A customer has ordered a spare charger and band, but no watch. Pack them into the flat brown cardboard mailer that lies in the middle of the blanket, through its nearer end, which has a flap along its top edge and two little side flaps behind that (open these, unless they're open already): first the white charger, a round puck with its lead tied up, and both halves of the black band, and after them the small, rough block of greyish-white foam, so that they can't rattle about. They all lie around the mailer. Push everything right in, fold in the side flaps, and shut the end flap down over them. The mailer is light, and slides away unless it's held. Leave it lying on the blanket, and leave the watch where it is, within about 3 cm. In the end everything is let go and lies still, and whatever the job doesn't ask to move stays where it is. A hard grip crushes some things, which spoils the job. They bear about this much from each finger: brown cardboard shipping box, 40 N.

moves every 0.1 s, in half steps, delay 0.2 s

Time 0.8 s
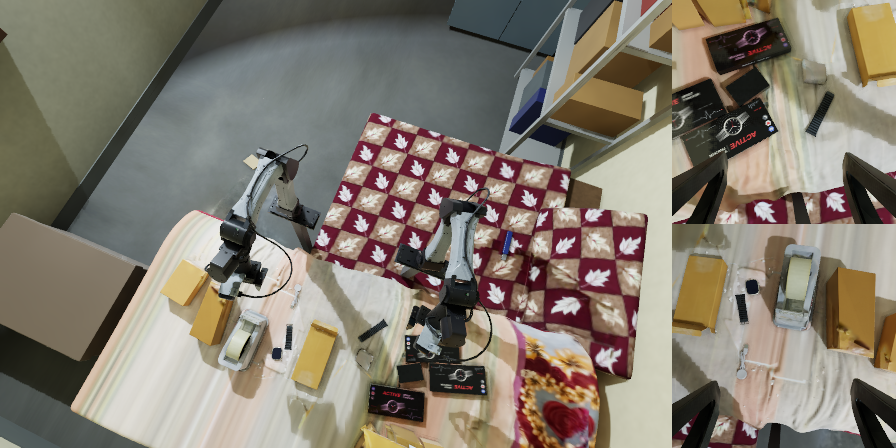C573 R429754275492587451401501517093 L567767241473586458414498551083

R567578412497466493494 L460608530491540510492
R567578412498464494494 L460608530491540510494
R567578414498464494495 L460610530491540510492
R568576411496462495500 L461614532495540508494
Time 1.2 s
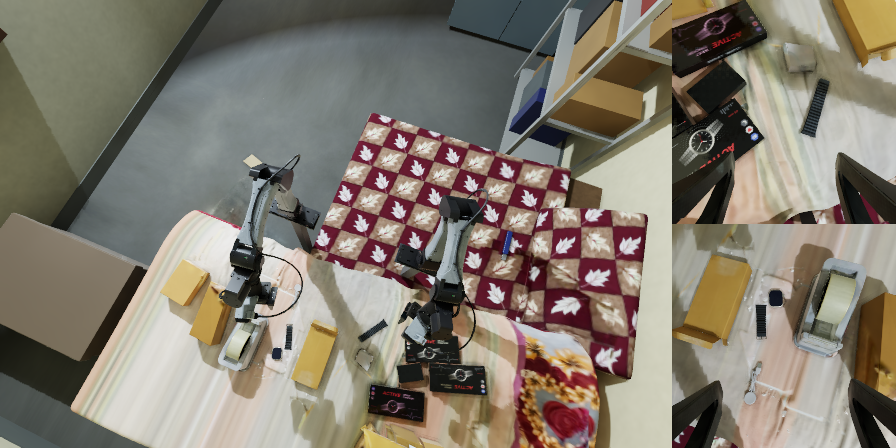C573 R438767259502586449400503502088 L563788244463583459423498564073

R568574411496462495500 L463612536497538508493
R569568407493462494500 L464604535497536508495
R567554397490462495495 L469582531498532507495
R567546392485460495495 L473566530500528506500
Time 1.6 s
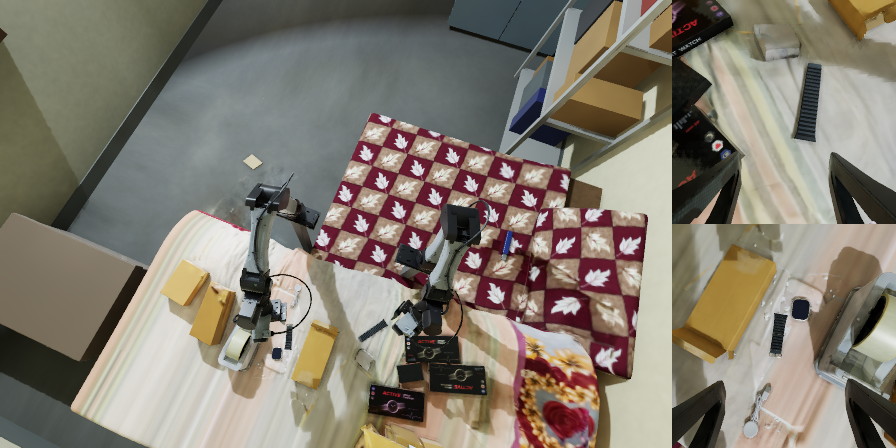C573 R447784246512587452401505485085 L558808246454580460434500575063

R569544390485460495495 L476538520498522505500
R570548393487460494500 L479522517498518505500
R572552393487460494500 L483508511498512505500
R572552393484460493500 L486500508500510504500
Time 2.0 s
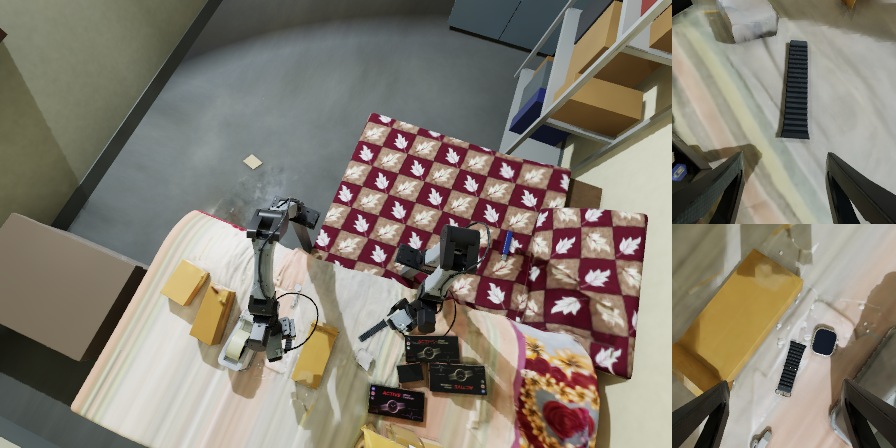C573 R455797231522586453405507469079 L556819250450579465442499581060

R570548398484460493495 L488496507500508504500
R565544404485462495495 L489496504500508504500
R558530424487468494500 L489496504500508504500
R551520439489472494500 L489496504500508504500
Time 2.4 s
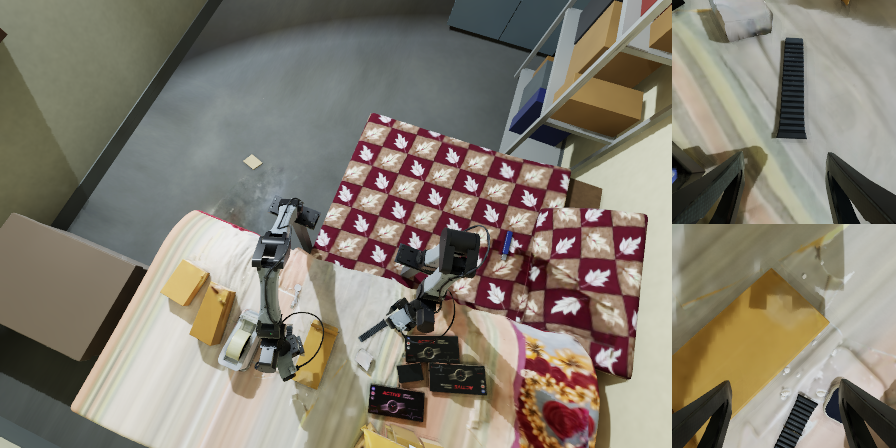C573 R464810215531584455412508453075 L555820250449579465443500582060

R541506456492478495500 L491496504500506504500
R532496466490482495500 L493496503
R525490477492488495500 L496498501
R524488484492490497500
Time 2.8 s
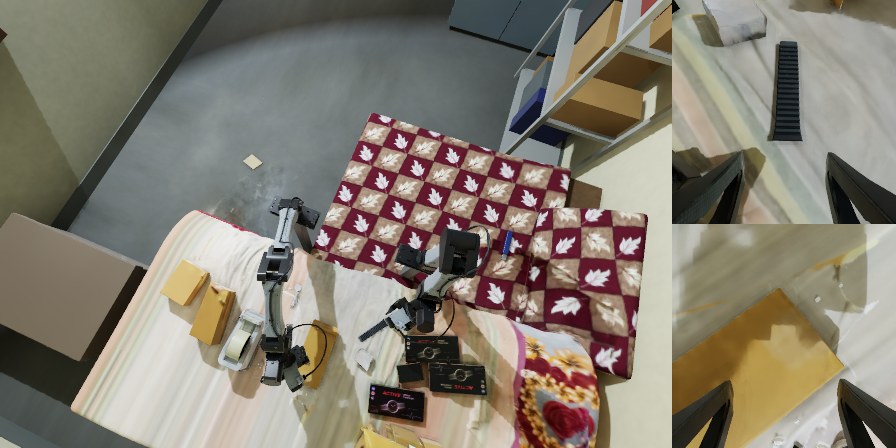C573 R469817207537583457417508444074 L554819251447578466445499584060

R523488489494492496500
R522490489494492496500
R522490489494492496500
R522490489494492496500
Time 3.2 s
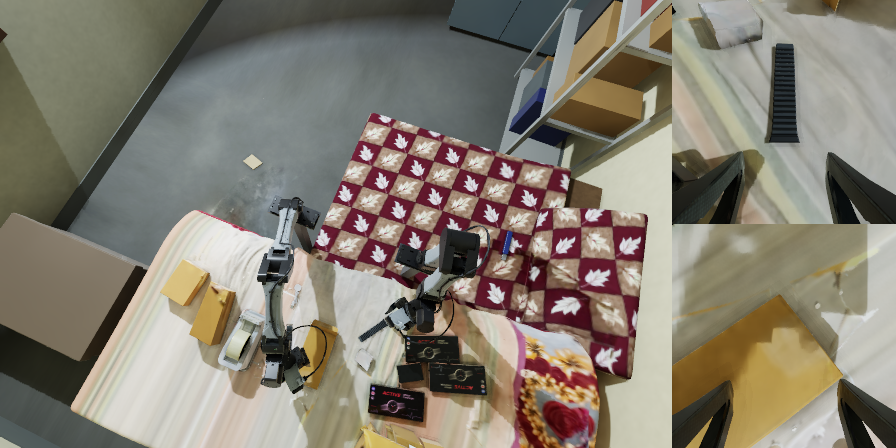C573 R469816206537582457418507443074 L554819251446577467446498584060

R519492493497494497500
R513496495
R506500498
hold
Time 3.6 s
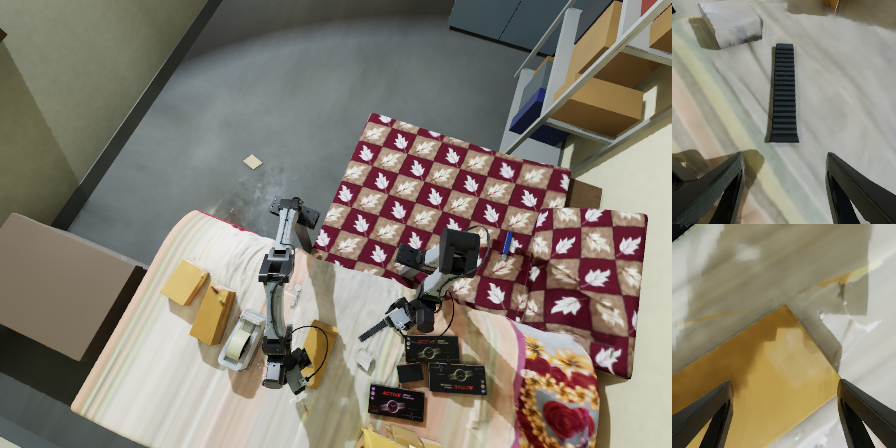C573 R471815205540581456420507440074 L554819251446578467446498584060

hold
hold
hold
hold
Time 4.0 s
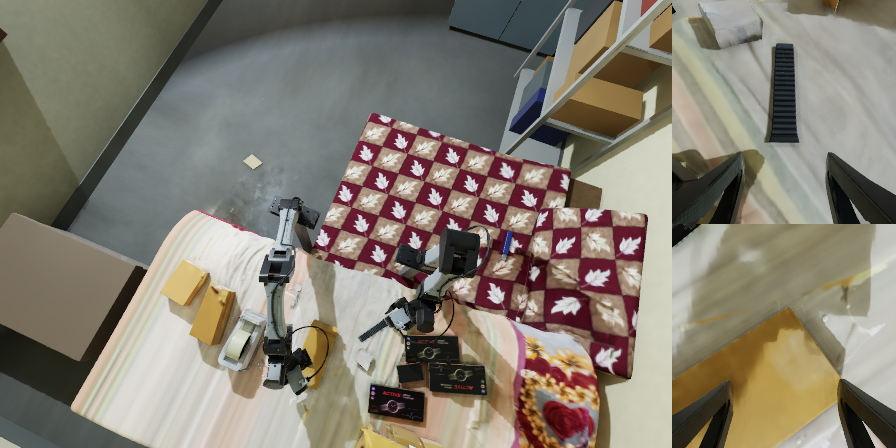C573 R472815204540580456420507440074 L554819251446578467446498584060

R499520498 L485516489502500495500
R500538496503498501500 L476530482503500490500
R500550496 L472532472502496489500
R501540497 L484520470501492491500
R501526502 L494516474500490494500
R500514500 L500514478497492497500
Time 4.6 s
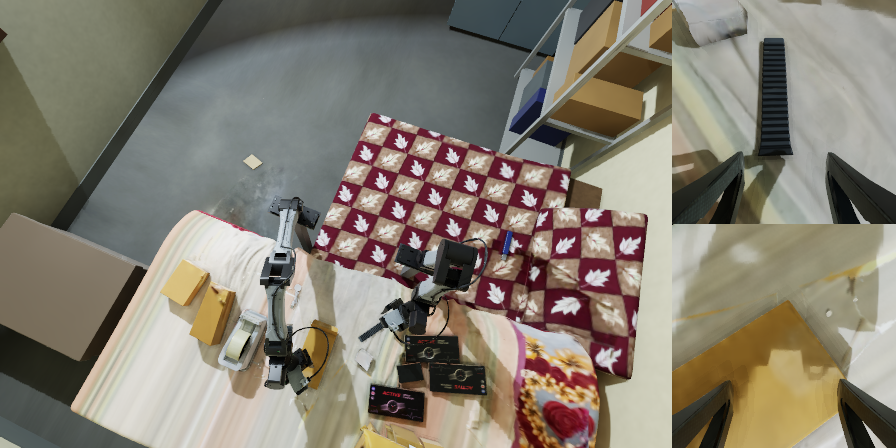C573 R472821205540582459421509440074 L550824250448580471449497586060

R499516503 L500516483497494497500
R499526515 L499514487
R498528518 L499512487
R498526518 L500508489
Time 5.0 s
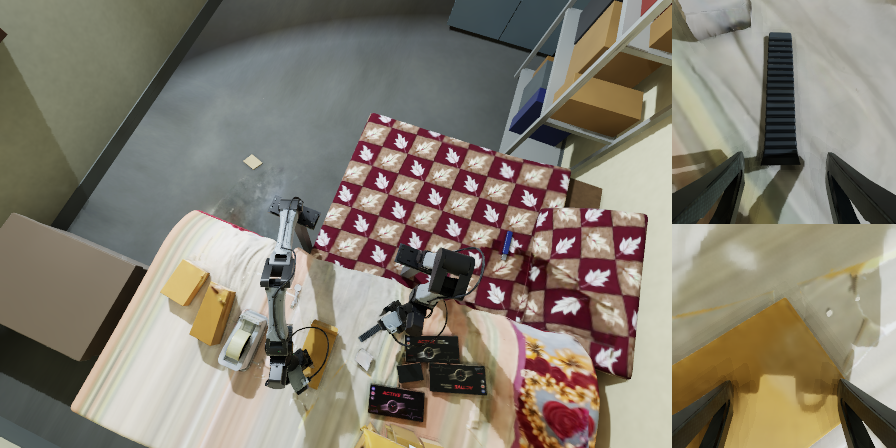C573 R472824203540581457421507439074 L549827249449581471447498585060

R498526518 L501508491
R498530522 L503508492
R499530524506500500500 L502508495
R497530525508500499500 L503506497
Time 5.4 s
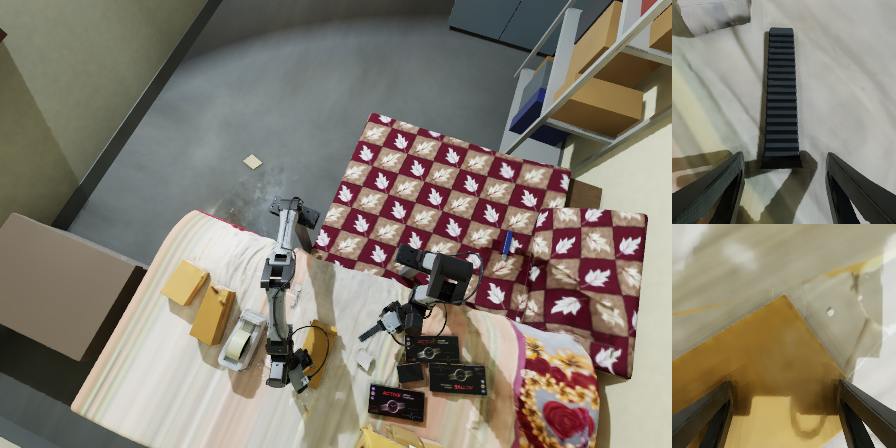C573 R472825203541580455421506439074 L549829249449581470447498585060

R498530527511500500500 L503504497
R498528527511500500500 L503502497
R497528525511502500500 L503502497
R497528525511502500500 L503502497
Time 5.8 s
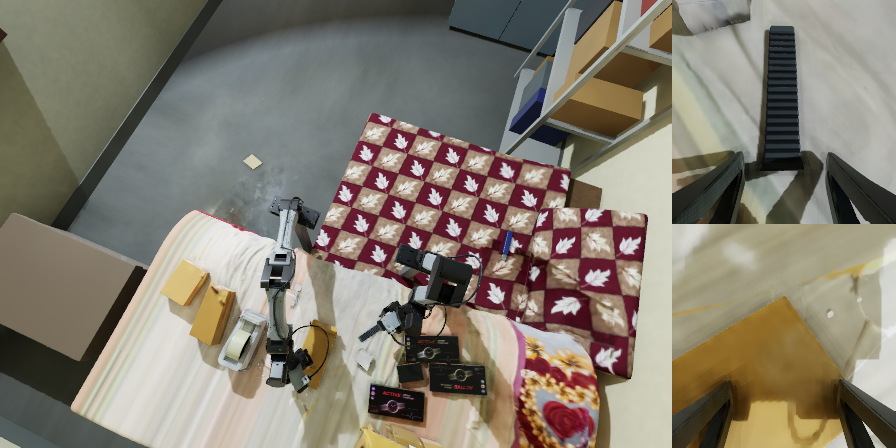C573 R472825203541579454422505438074 L549829248449581470447498585060

R497528525510502498500 L504502499
R497526525510502498500
R497524520510502498500
R497524520511502500500
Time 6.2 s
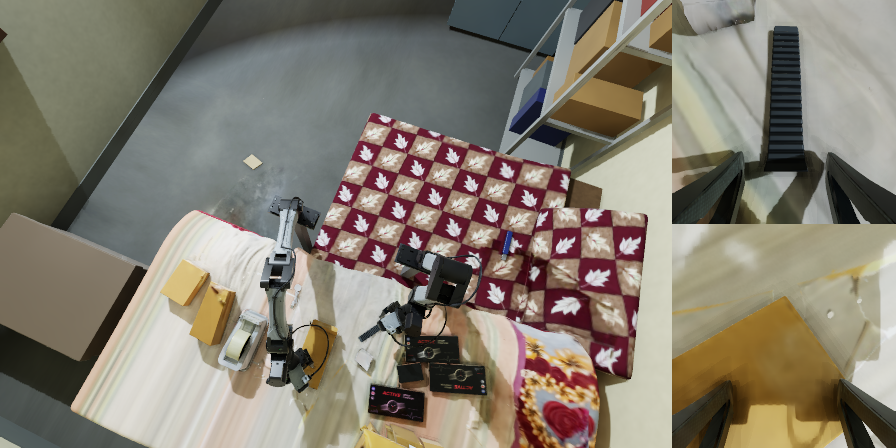C573 R472825203541579454422504438074 L549829248450581469446499584060

R498524518509502501500
R498522516509502501500
R498522516509502501500
R497522514509502501500
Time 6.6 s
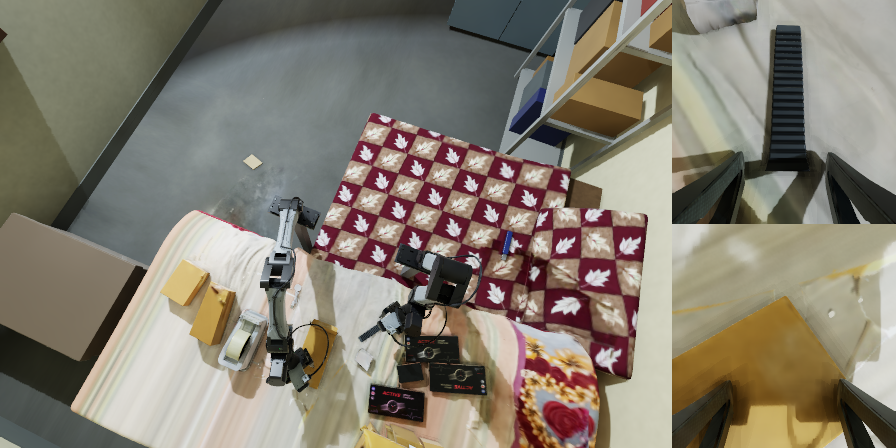C573 R472825203541579454422504438074 L550830248451581468446500584060

R497522514508502499500
R497522514508502499500
R497522514509502501500
R497522514508502499500
R497522514508502499500
R497522514508502499500
R499522513508502499500
R499522513508502499500
R499522513508502499500 L497504499
R497522514509502501500 L495510498
R497522514509502501500 L495510498
R497522514508502499500 L497506499
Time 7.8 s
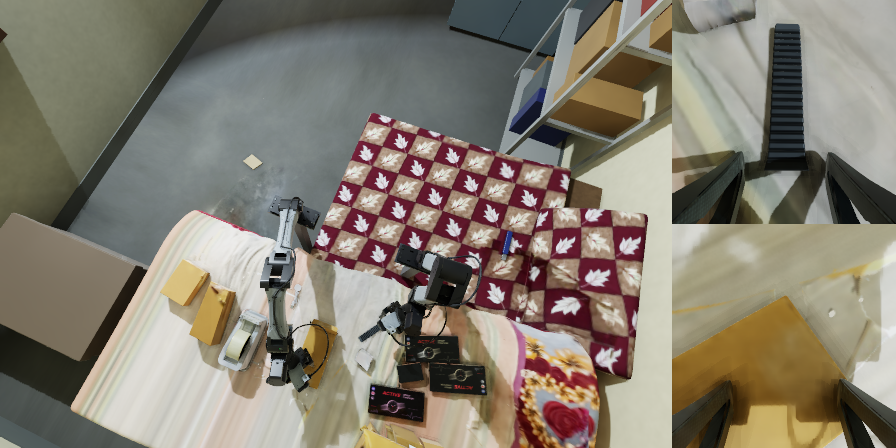C573 R472825203541579454422504438074 L549830248451581468446500584060

R497522514508502499500 L500506500
R497522514508502499500 L502506499
R499522513509502501500 L502506499
R499522513509502501500 L502506499
R497522514508502499500 L502506499
R497522514508502499500 L502506499
R497522514508502499500 L502506499
R499522513508502499500 L502506499
R499522513508502499500 L502506499
R497522514509502501500 L502506499
R497522514508502499500 L502506499
R497522514508502499500 L502506499
R497522514508502499500 L502506499501500497494
R499522513508502499500 L502506499501500497494
R499522513509502501500 L503506501503500497489
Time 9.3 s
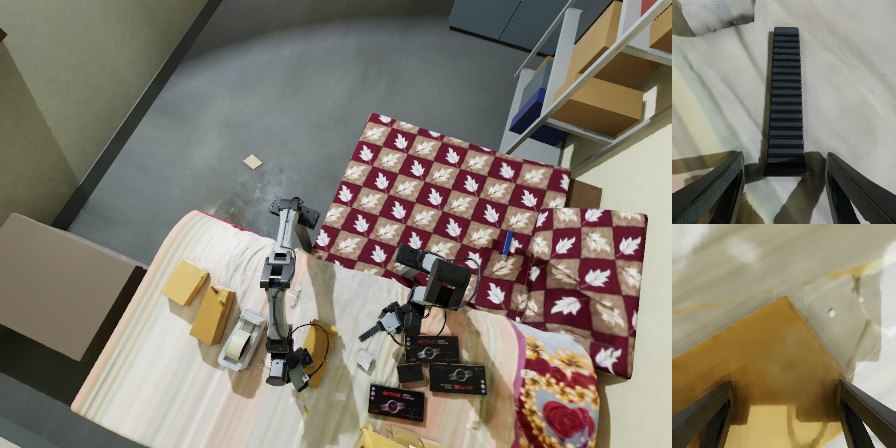C573 R472825204541579454422504438074 L549830247450580468446500584059

R499522513508502499500 L503506501503500497489
R497522514508502499500 L501506504504500499489
R497522514509502501500 L501504504502500499489
R499522513508502499500 L502506506502500499489
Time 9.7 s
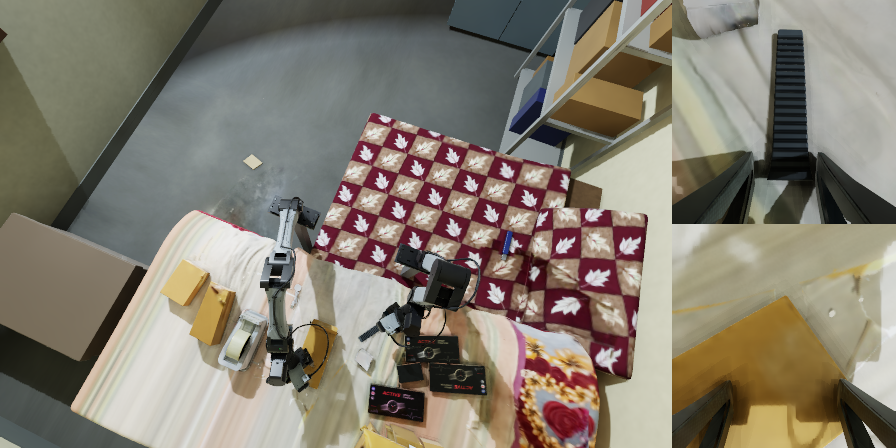C573 R472825204541579454422504438074 L549830246450580467446501584044

R497522514508502499500 L503506507504500499489
R497522514509502501500 L504506509504500499489
R499522513509502501500 L503504507504500499489
R497522514508502499500 L503504507504500499489
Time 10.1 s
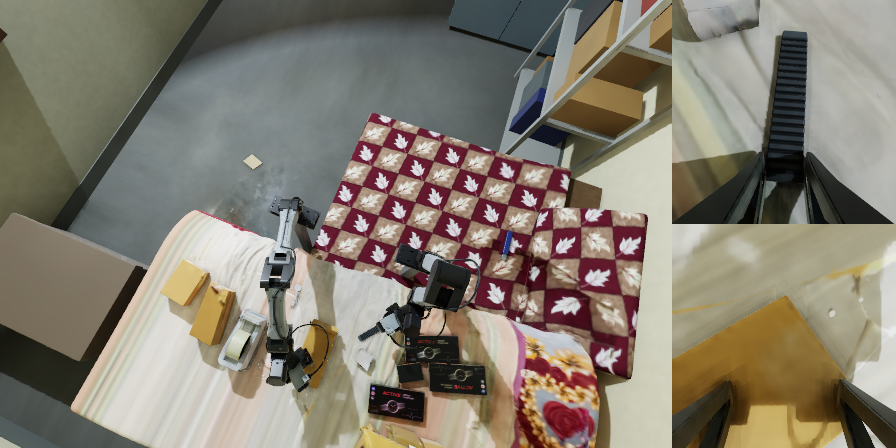C573 R472825204541579454422504438074 L549830246450580467446501584030

R497522514508502499500 L503504507502500499494
R497522514508502499500 L503504507502500499494
R499522513508502499500 L503504507504500499494
R499522513509502501500 L503504507504500499504
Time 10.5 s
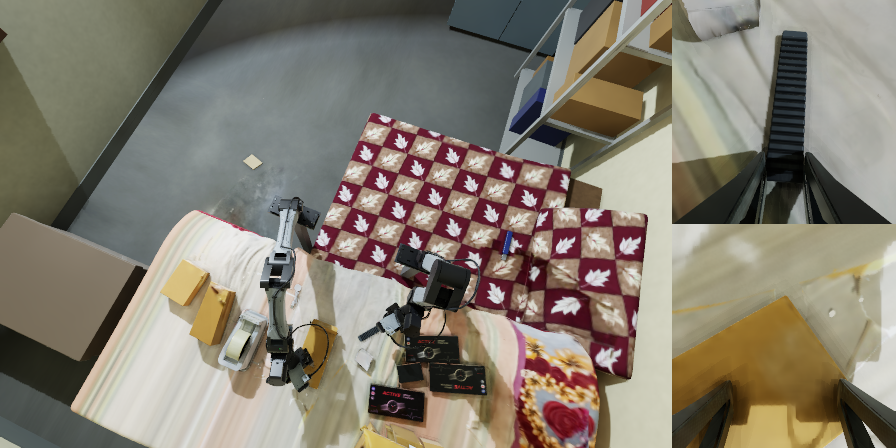C573 R472825204541579454422504438074 L549830246450580467446501584029

R499522513509502501500 L503504507
R497522514508502499500 L503504507
R497522514508502499500 L503504507
R497522514508502499500 L503504507
R497522514508502499500 L503504507
R499522513508502499500 L503504507
R499522513509502501500 L503504507
R499522513508502499500 L503504507
R497522514508502499500 L503504507
R497522514508502499500 L503504507
R497522514508502499500 L503504507
R499522513508502499500 L501484514
R499522513509502501500 L499462520
R499522513509502501500 L487440533500492500500
R497522514508502499500 L470420529491484505500
R497522514508502499500 L444424528485464510500
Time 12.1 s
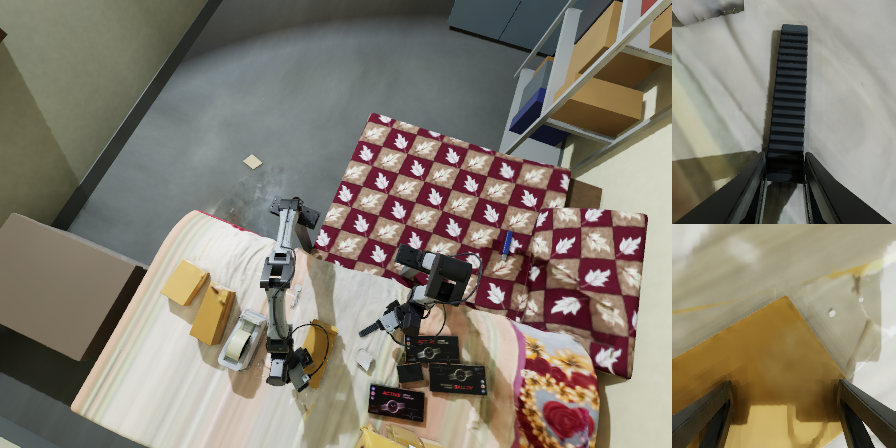C573 R472825204541579454422504438074 L549829251452584473447497585029

R497522514508502499500 L432442535486446514500
R499522513509502501500 L427462544492430514500
R499522513508502499500 L428468535493418516500
R497522514508502499500 L419464519491412516500
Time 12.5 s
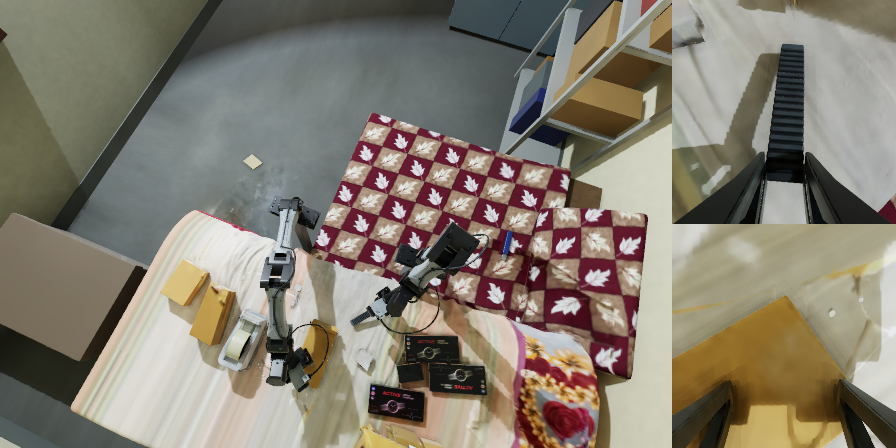C573 R472825204541579454422504438074 L538822263454583469443499582029

R497522514508502499500 L403458504487412516500
R497522514509502501500 L388454494484416519500
R499522513508502499500 L382454495482424524500
R497522514508502499500 L398458492483436528500
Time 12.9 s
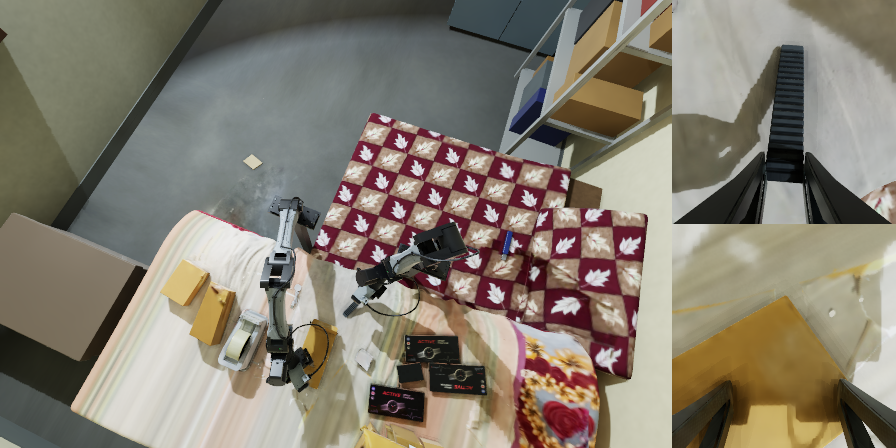C573 R472825204541579454422504438074 L526822275471586458423505563029

R497522514508502499500 L414460493485448527500
R497522514509502501500 L437464488488460524500
R497522514509502501500 L450466487490472523500
R497522514508502499500 L464468486493482520500
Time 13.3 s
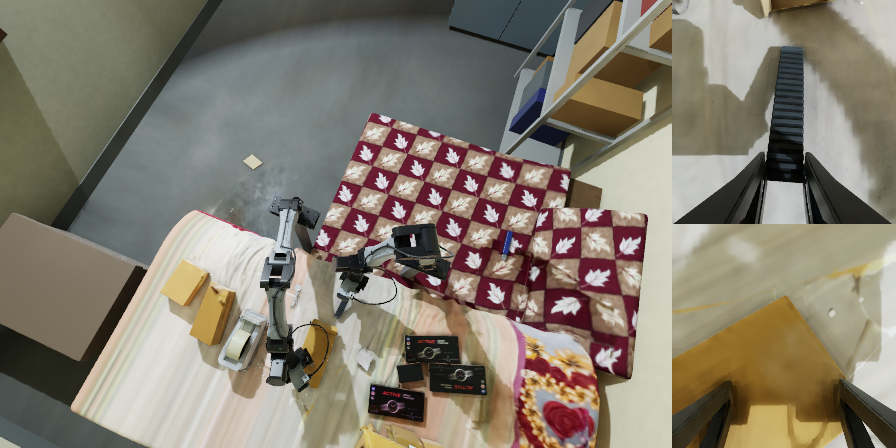C573 R472825204541579454422504438074 L513821277483583447409508541029

R497522514508502499500 L472472487493488516500
R497522514508502499500 L474474489492492514500
R499522513509502501500 L474474489494494513500
R499522513509502501500 L476474488494496513500
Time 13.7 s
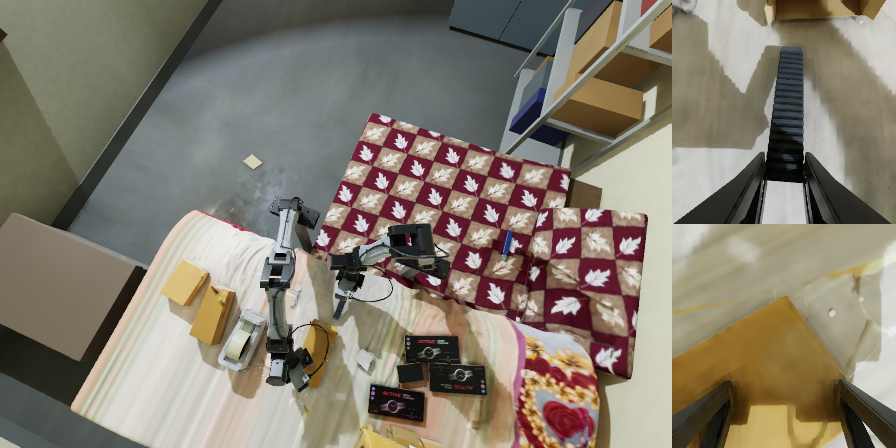C573 R472825204541579454422504438074 L511820277485582445406505534029

R497522514508502499500 L476474488494496513500
R496522512508502499500 L479476489494496513500
R497522514508502499500 L482480492495498510500
R499522513508502499500 L489484494498498507500
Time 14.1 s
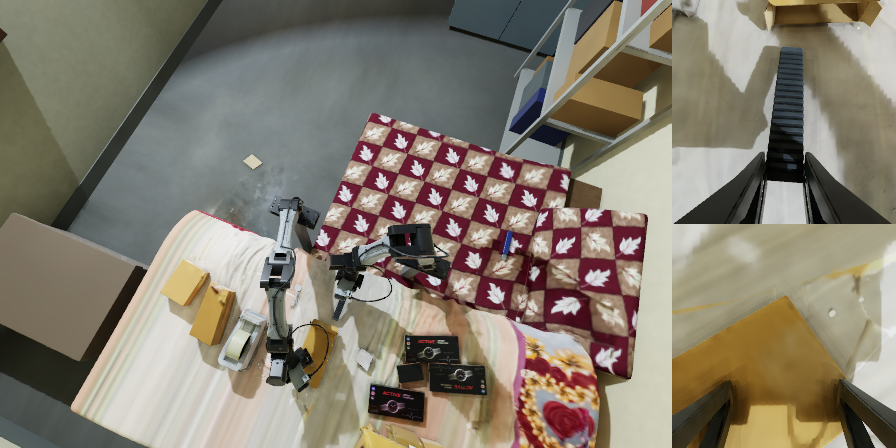C573 R472825204541579454422504438074 L510819277484581443405504532029

R499522513509502501500 L492488497
R499522513509502501500 L493488498
R496522512508502499500 L496492500
R496522512508502499500 L498496501
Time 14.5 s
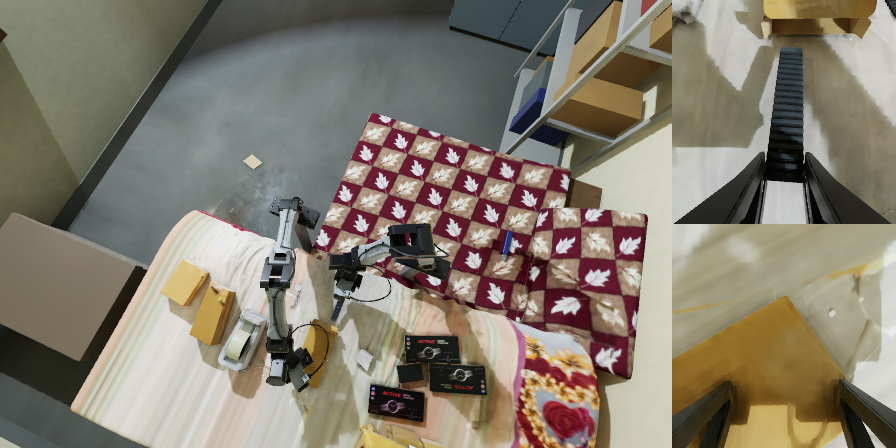C573 R472825204541579454422504438074 L508818276482580442405502532029

R497522514508502499500
R499522513508502499500
R499522513508502499500
R499522513508502499500 L493514494496496501500
R497522514508502499500 L487526488493494503500
R497522514508502499500 L487542484490490502500
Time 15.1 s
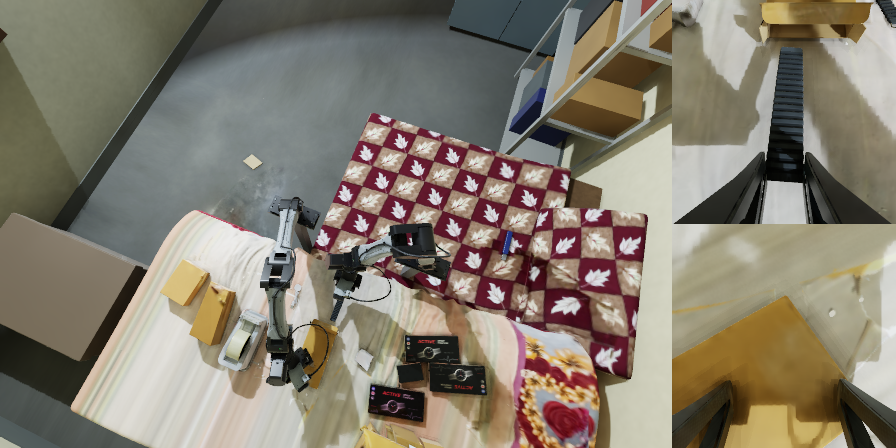C573 R472825204541579454422504438074 L508817276481579442405500532029

R499522513509502501500 L497558482488488496500
R499522513508502499500 L508548486491490493500
R497522514508502499500 L512532491493494492500
R497522514508502499500 L507520478495496493500
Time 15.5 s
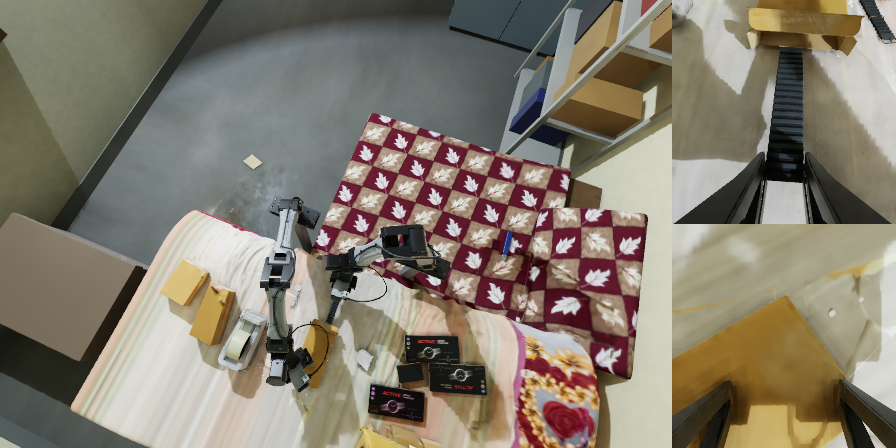C573 R472825204541579454422504438074 L503821274479575438404496528029

R499522513508502499500 L501522465497498493500
R499522513508502499500 L502526454499498492500
R497522514508502499500 L505530451499500487500
R497522514508502499500 L503536452499504486500
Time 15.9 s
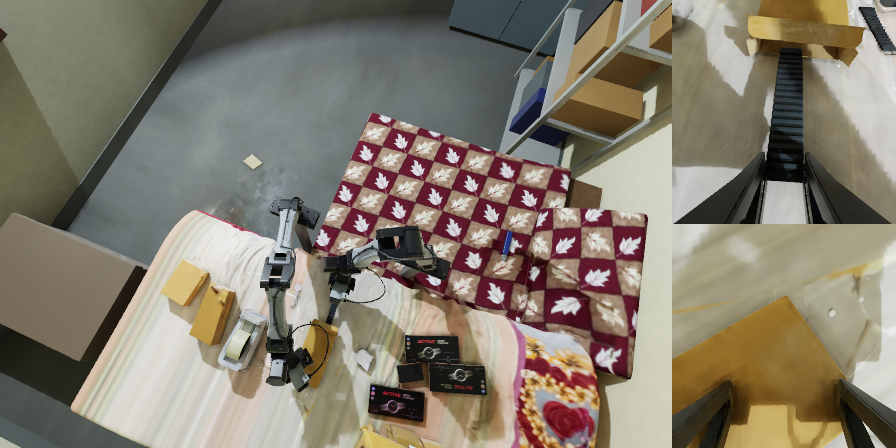C573 R472825204541579454422504438074 L502821271479573435403494525029

R499522513509502501500 L499540453498504488500
R499522513508502499500 L497540448494504490500
R498520511506502500500 L495538444494504490500
R498520511506502500500 L502542450494504485500
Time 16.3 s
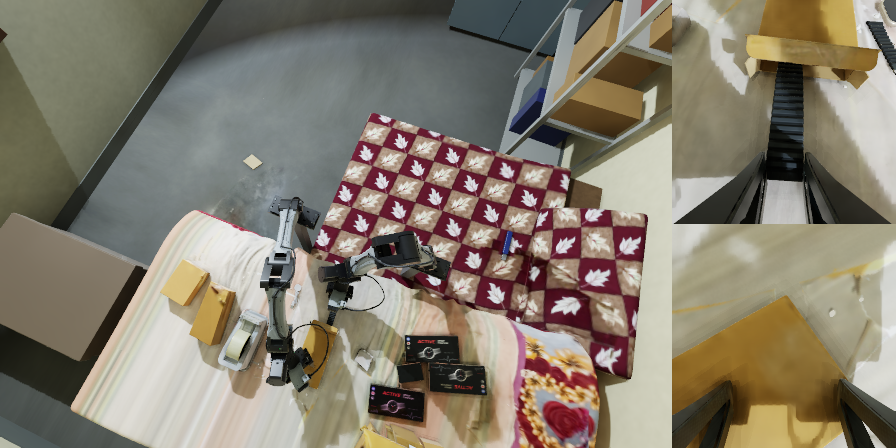C573 R472825204541579454422504438074 L499823263479572434403494524029

R498522511506502500500 L504544449494504485500
R498522511506502500500 L503542454494504485500
R498522511506502500500 L506542455494504485500
R498520511506502500500 L506540461494504485500
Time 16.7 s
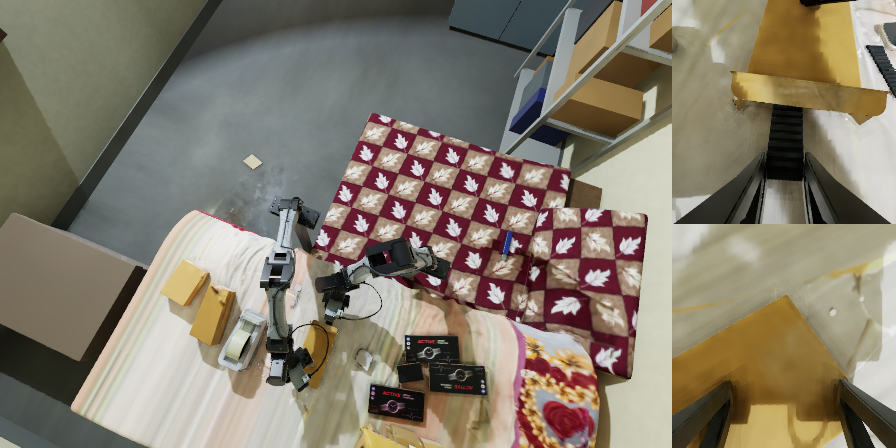C573 R472825204541579454422504438074 L496824254478568430403493524029

R498522511506502500500 L508538465497504486500
R498520511506502500500 L510538470497504486500
R497520510506502500500 L514536482499502487500
R499520509506502500500 L514536486499502487500
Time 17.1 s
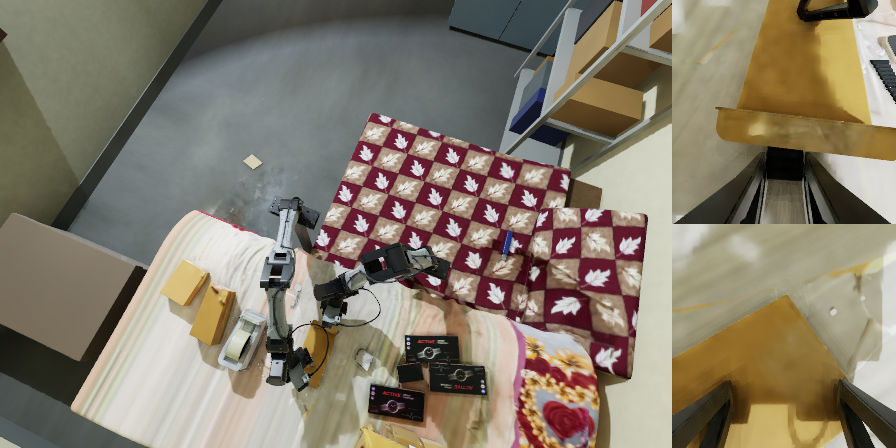C573 R472825204541579454422505437074 L494826247478566428403494524029

R499520509506502500500 L514536486499502487500
R497520510506502500500 L512536482499502487500
R497520510506502500500 L514536482499502487500
R497520510506502500500 L514536480500502489500
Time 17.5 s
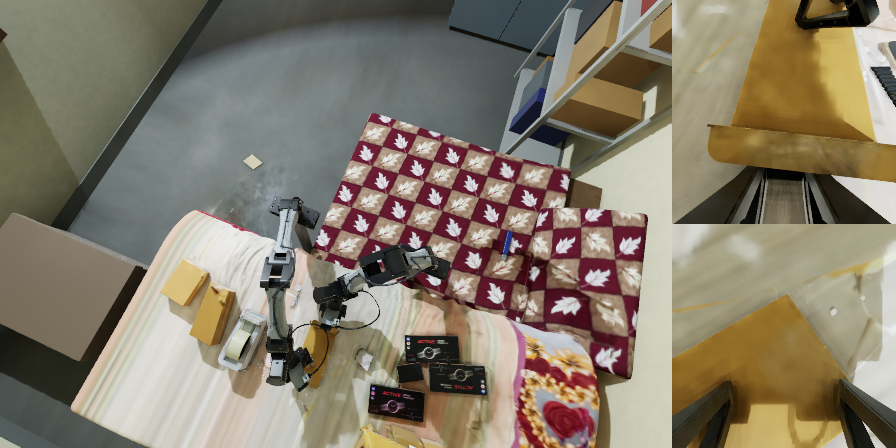C573 R472825204541579454422505437074 L493826245477564427403495525029

R499520509506502500500 L514536486500500489500
R499520509506502500500 L516536492502500489500
R499520509506502500500 L516534496502500489500
R497520510506502500500 L517532495502500489514
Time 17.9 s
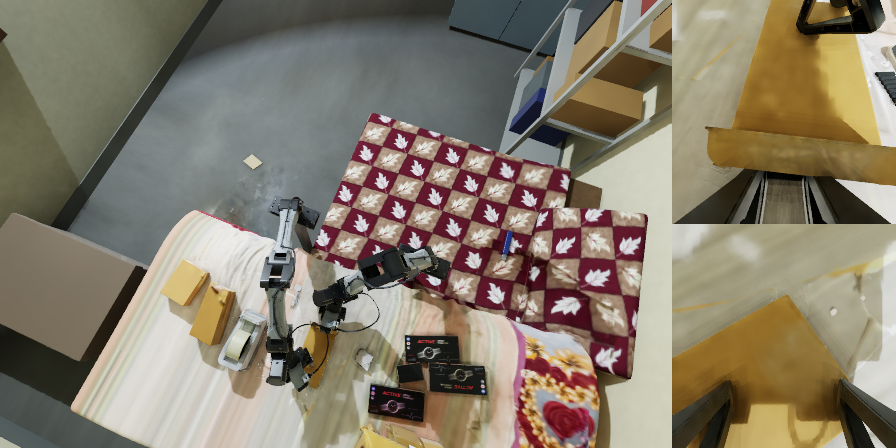C573 R472825204541579454422505437074 L492827243478563426403495525029

R497520510506502500500 L517532495503500490510
R497520510506502500500 L516532496503500490505
R497520510506502500500 L514526499503502490500
R497522510506502500500 L509518501502502493500
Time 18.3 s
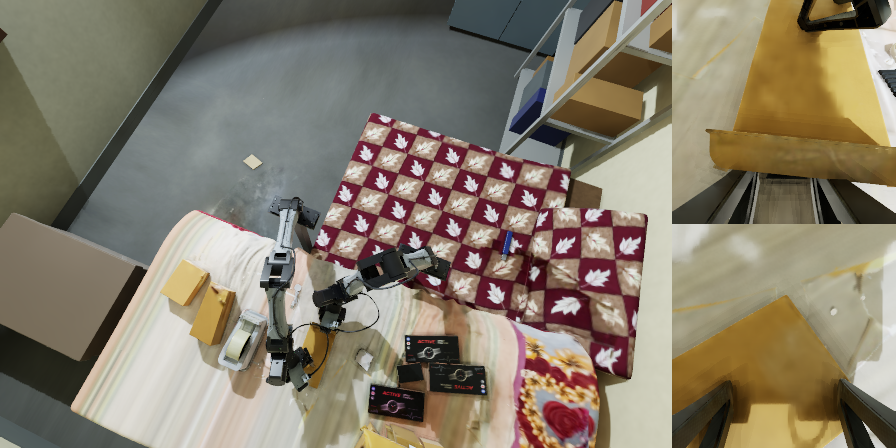C573 R472825204541579455422505437074 L493828242479564426403497525040

R499520509506502500500 L504508500
R499520509506502500500 L503506501
R499520509506502500500 L503506501
R497522510506502500500 L503506501
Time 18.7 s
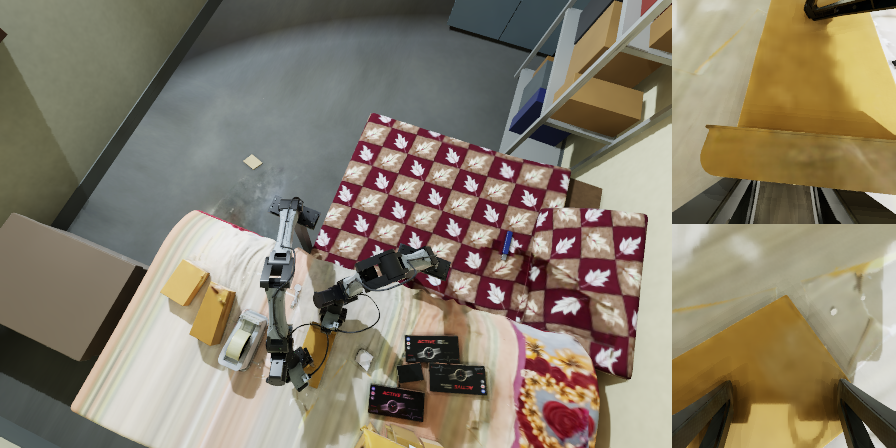C573 R472825204541579455422505437074 L494830242480565426403499526039

R497520508506502500500 L503504501
R497520510506502500500 L503504501
R499520509506502500500 L503504501
R499522509506502500500 L503504501
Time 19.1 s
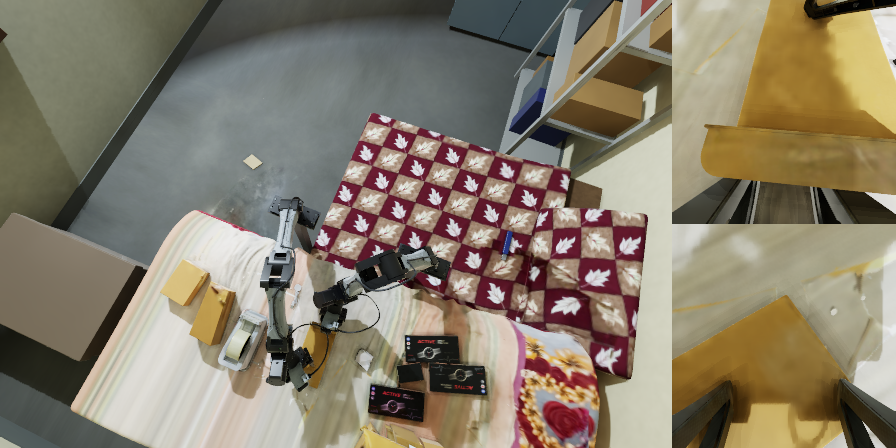C573 R472825204541579455422505437074 L494831242480565426403500526039

R497520510506502500500
R497520510506502500500
R497522510506502500500
R499522509506502500500
R499520509506502500500
R499520509506502500500
R497520508506502500500
R497498508506502500500 L505498507
R496476506506502500500 L507494512
R496446501504502500500 L511486523
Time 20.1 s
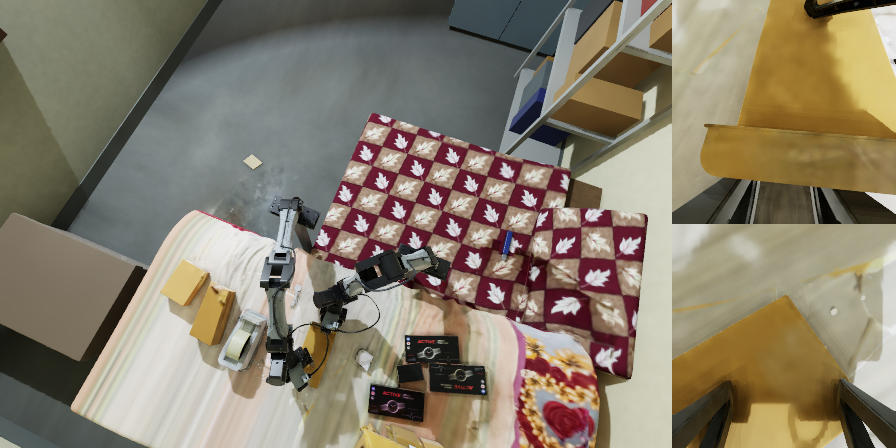C573 R472825204541579455422505437074 L494831242480565426403500526039

R494416490 L516478537
R488404492492510501500 L523462558
R482392492482514503500 L524444572
R471404518475530503494 L513426561501510508500
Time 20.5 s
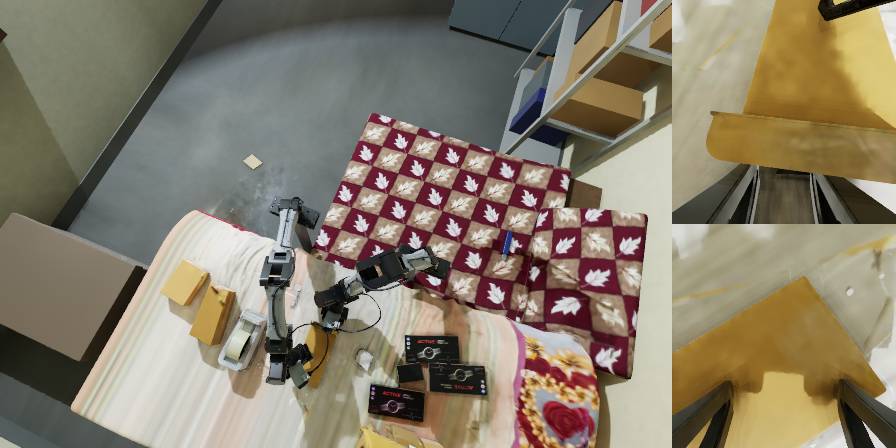C573 R473824210542583464422512438074 L497831244482566427403501525039

R460416530468542506494 L499406535501516514500
R450426547469552508493 L492400507505530513500
R442434550471556507500 L492406495511542506500
R438434546469558508495 L491418482514552503500
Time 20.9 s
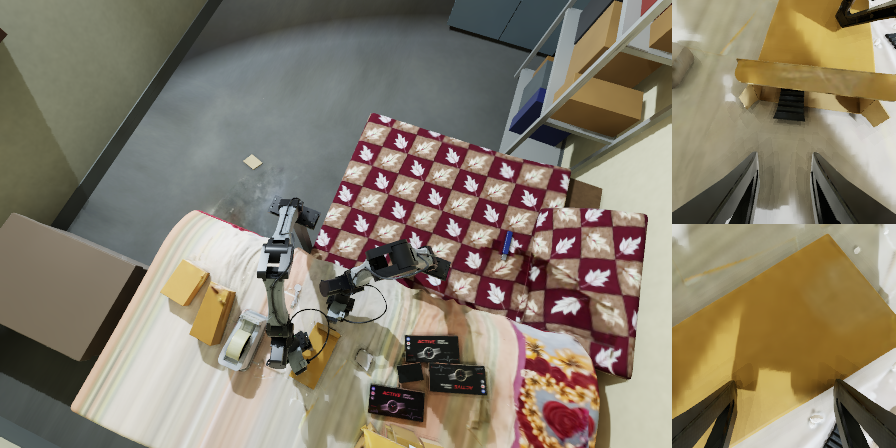C573 R470825222537584459415512449068 L501824252479568430405502531039

R435442547469560510500 L485424482515560501500
R434452545471560509495 L474440478516564498500
R435448536469558510500 L465446471514566499500
R443432507465550509500 L438452447510568505509
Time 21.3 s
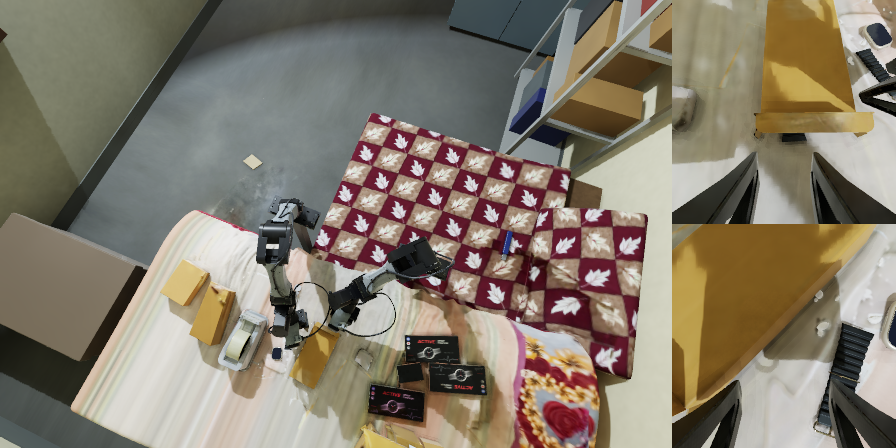C573 R464828242522583449404508472062 L503814246467574441412499548039

R452422487465542509500 L418454427505568509510
R462418463464532507500 L411476415504570505512
R468416450464524507500 L419500418506570500508
R475412437464516507500 L418500416505570502511
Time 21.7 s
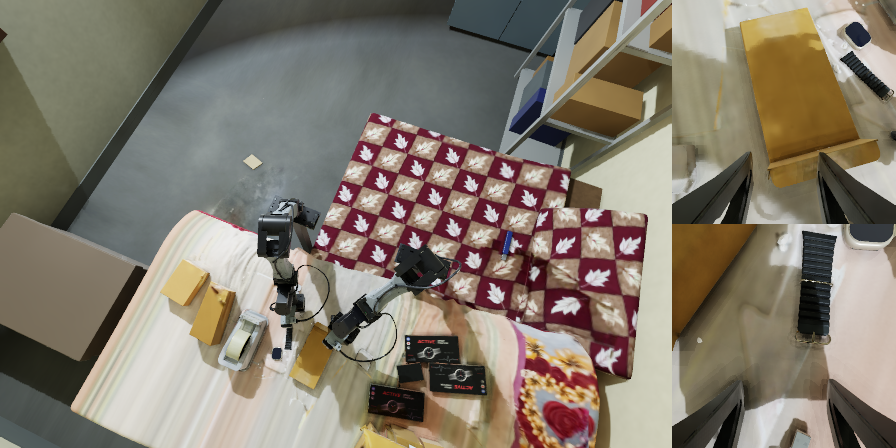C573 R458832256508583445400505494059 L498811233457579457427497569050

R479412429464510507500 L415490413504568505508
R484410425464506507500 L415482413501566508510
R485410424466504507500 L418480416500562511506
R486410426466504507500 L430480435498554511506
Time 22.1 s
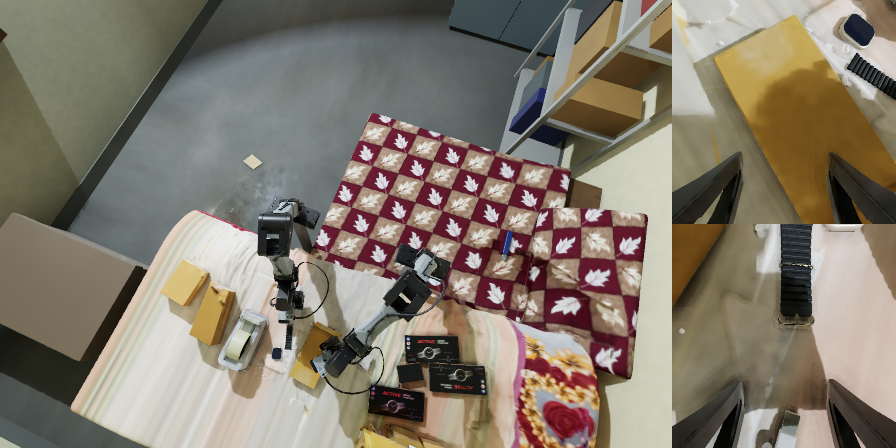C573 R456833258503583445400504500059 L489817216453585478449494586063

R486410426466504507500 L440478450496546512500
R489422433470504505500 L450474472494534513500
R491444450478502504500 L457470483494526513500
R495470470488502502500 L470470495496516512500
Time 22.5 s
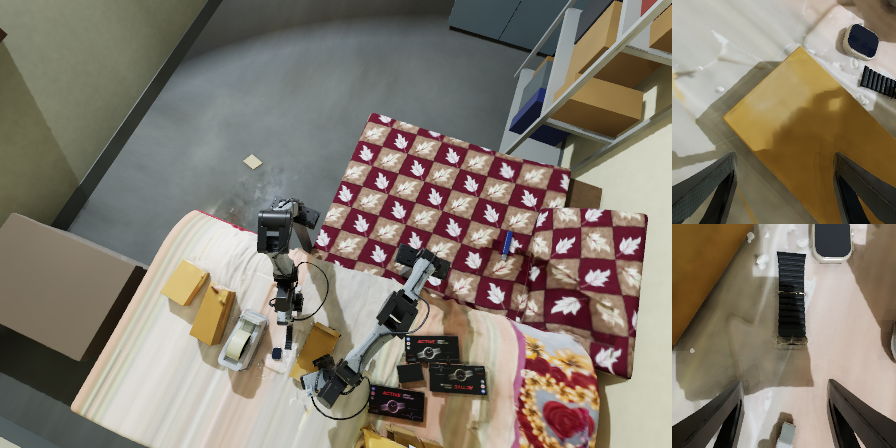C573 R455827254501579438400503501059 L481819203450586492469491595070

R499488486 L476472499498512511500
R500494494 L482476503499508509500
R500496496 L482476503499506509500
L483478505498504507500
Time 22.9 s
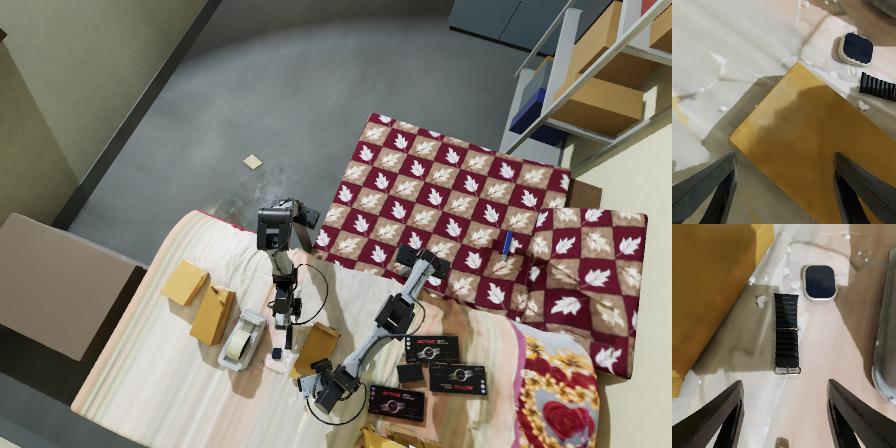C573 R454822249500574433400501502059 L479818202448585495476491597070

L483478505500504506500
L484480504498504507500
L486484503500504504500
L491492505
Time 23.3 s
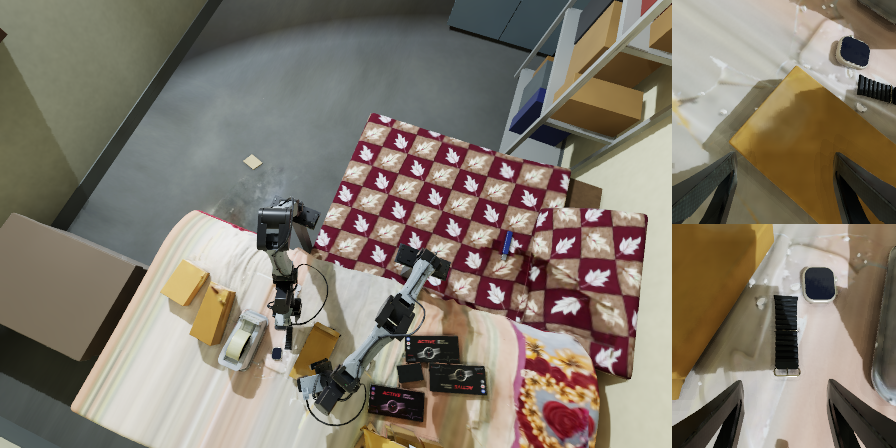C573 R454822249499574433400501502059 L478817201446584495477491597070

L493492503
L497498503
hold
hold
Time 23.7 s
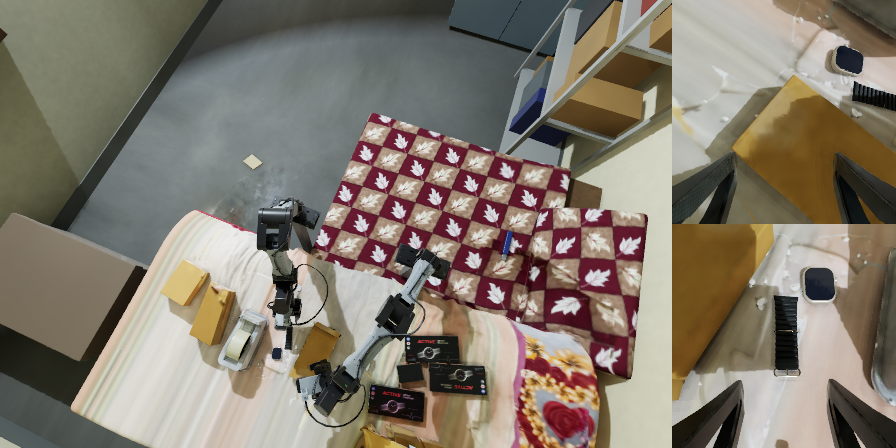C573 R454822249499574433400501502059 L477815201445583496478491597070

hold
hold
hold
hold
